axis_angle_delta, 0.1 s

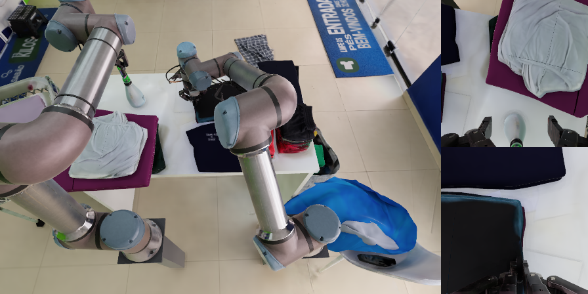R 628 118 54, -1 1 -100, -20 98 1, 9. L 557 399 313, -1 0 -100, -18 98 0, 74. Camera -162 -3 1011, 49 0 -87, -3 -100 -1

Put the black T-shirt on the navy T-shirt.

right position: 0.0 0.1 4.7; rotation: -0.35 -0.65 0.67 0.1; gripper: 0.0
left position: 0.0 0.0 0.0; gripper: 7.4
